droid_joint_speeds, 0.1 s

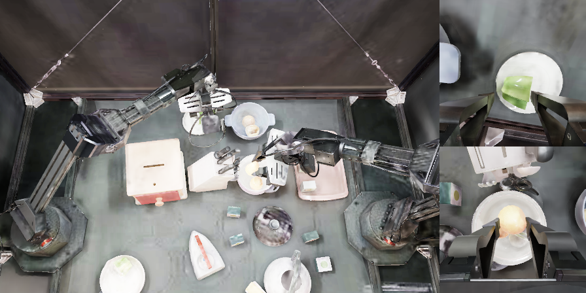R joints -31 -1 34 18 37 141, 160 -114 82, 2 40 -92, 100 -9 -2, 31. L joints 42 50 -42 -1 84 117, 356 29 35, -1 1 -100, -22 98 1, 48. Camera -169 1 1036, 38 -1 -92, -2 -100 1

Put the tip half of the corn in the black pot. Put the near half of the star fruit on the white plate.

[0.05, 0.24, 0.01, 0.10, -0.25, -0.09, 1.00, -0.09, -0.48, 0.23, 0.03, 0.47, -0.03, 0.26]
